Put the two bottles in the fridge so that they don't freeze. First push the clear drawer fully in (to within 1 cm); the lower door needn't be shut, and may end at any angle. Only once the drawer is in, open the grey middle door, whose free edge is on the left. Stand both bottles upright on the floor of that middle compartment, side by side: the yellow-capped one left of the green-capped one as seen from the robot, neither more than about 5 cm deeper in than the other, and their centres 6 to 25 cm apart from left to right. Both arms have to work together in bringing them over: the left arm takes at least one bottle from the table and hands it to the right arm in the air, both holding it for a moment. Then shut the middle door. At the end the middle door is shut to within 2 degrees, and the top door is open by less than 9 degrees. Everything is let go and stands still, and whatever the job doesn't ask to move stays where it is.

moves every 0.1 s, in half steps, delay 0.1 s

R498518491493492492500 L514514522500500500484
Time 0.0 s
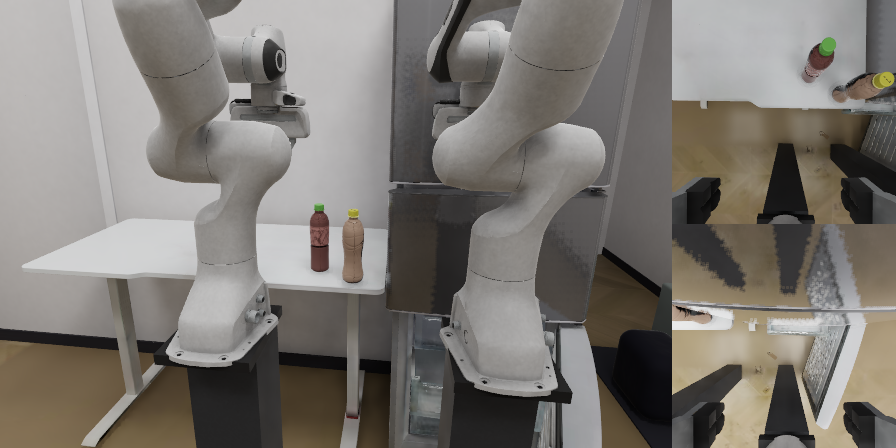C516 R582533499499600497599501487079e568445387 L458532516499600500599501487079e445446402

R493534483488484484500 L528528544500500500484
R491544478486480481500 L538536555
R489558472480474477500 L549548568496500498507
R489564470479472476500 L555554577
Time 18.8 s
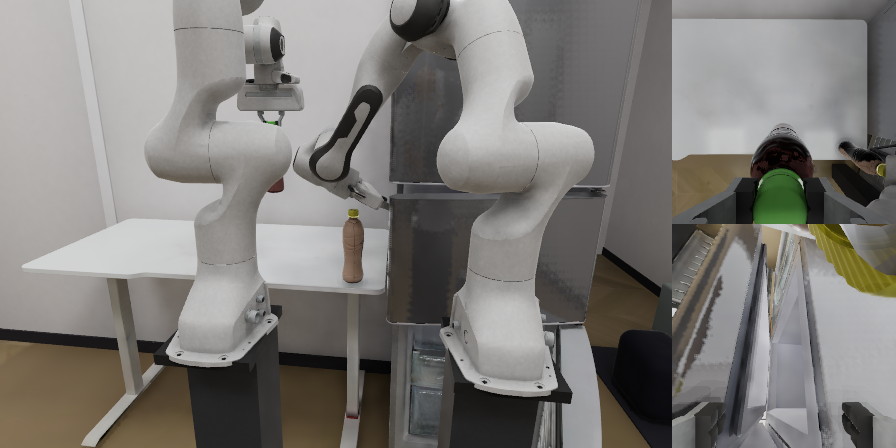C516 R537570534589546508490501600078e551462470 L450518572501600500599499486029e449441454

R505486357504476486500
R509486356504474486500
R518484357507474486500 L523504477
R522484358507474486500 L546506452500504500490
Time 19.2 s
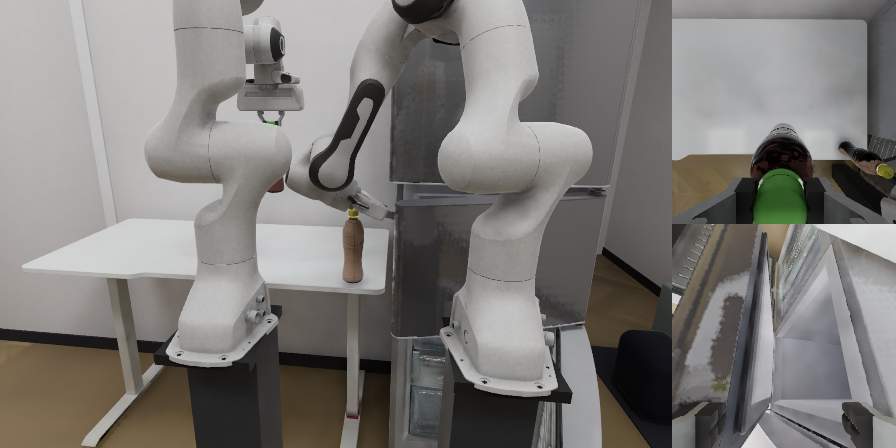C516 R537570514590540519479502598078e549455461 L450518572501600500599499486029e449441454

R529484360508476485500 L574510421
R531484363508476485500 L593510394501506502490
R535484370508478485500 L600512377501506502490
R539484378507480486500 L599512367503506500490
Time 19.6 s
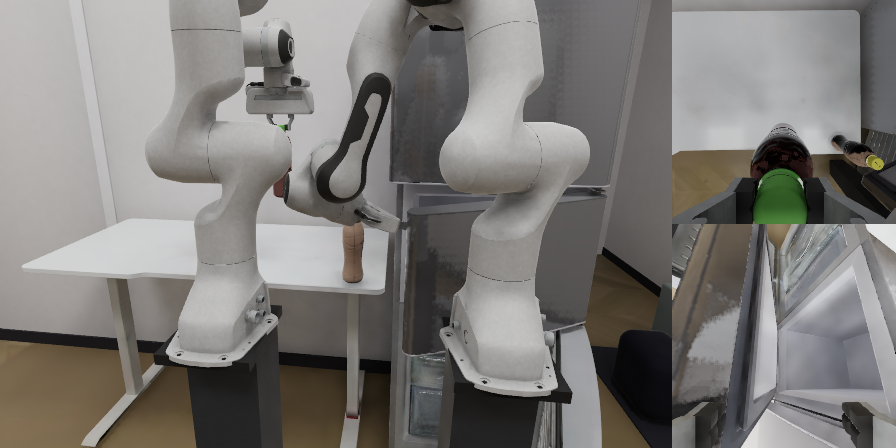C516 R540570490590532531467501594078e548450451 L462521562500600499599500484029e450440446

R540484391505482488500 L595516366503506500490
R540484403506484489500 L591518367503506500490
R536484417505486490500 L588522370503506500490
R534484430505486493500 L588524372503506500490
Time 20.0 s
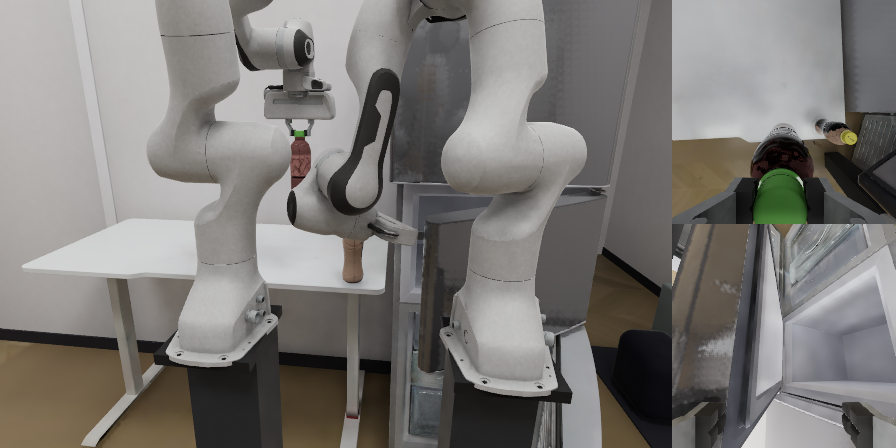C516 R544570476589527538460502592078e547448444 L476523547500600498598500481029e451439435

R529484440505486493500 L591526377503508500490
R525484449505486496500 L593528381503508500490
R521484457506486498500 L598532390503508500490
R518486463506486500500 L602536397503508500490
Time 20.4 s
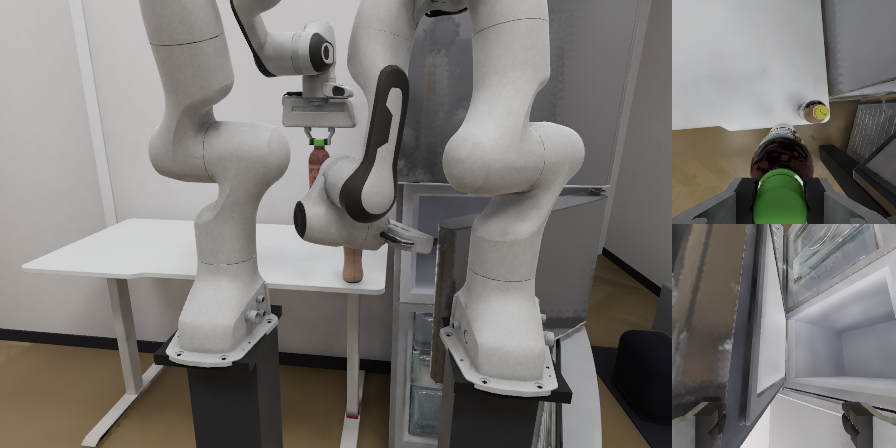C516 R548570466587524543455502589078e546446439 L491528530500600498597500477029e450439424

R513486470506484500500 L606538415503510500490
R510486475505482503500 L612540431503510500490
R508486485505486503500 L610540449503510500490
R505486493504490502500 L609542463502510499490
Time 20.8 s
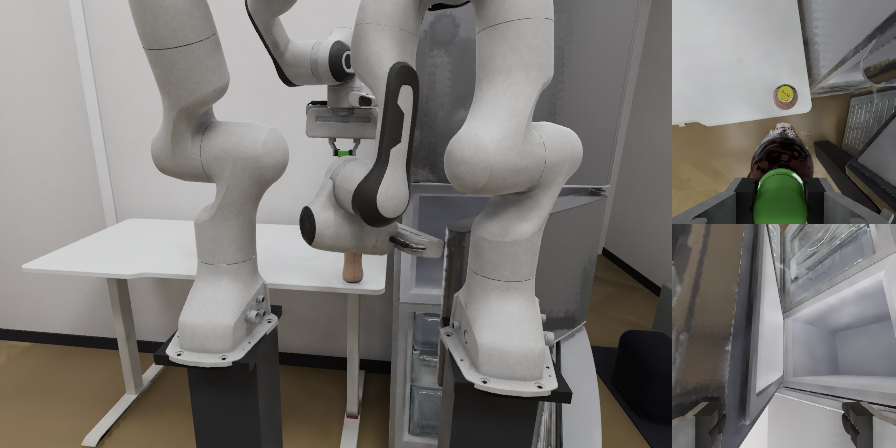C516 R550570461584524549450501586078e547445434 L507534517500600499596500472029e451440421

R477482504507480505500 L599540477500510500490
R451478511508470509500 L592540486499508498490
R427474514510456515500 L565526496497506500490
R412472518512448516500 L541514504
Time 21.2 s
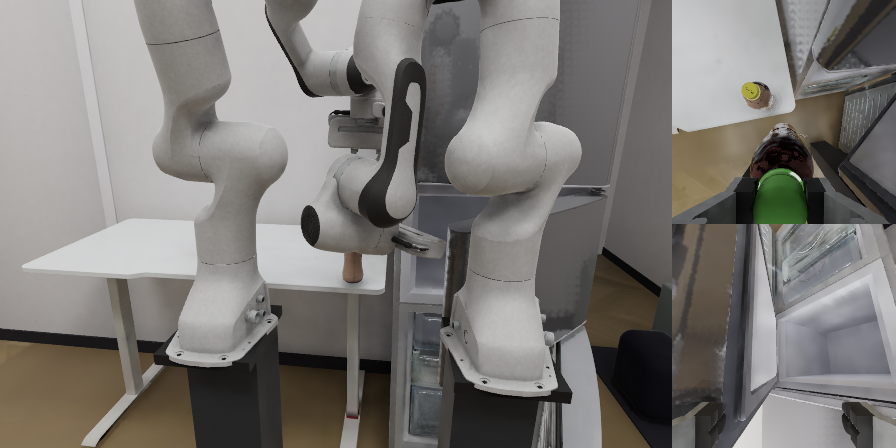C516 R546568460578526557441496581078e549443428 L522540511500600501594500467029e453440425

R407468521513444518500 L524504509
R407468521515442517500 L514498509
R432472517511458512500 L509496508
R460478512507472505500 L509496508
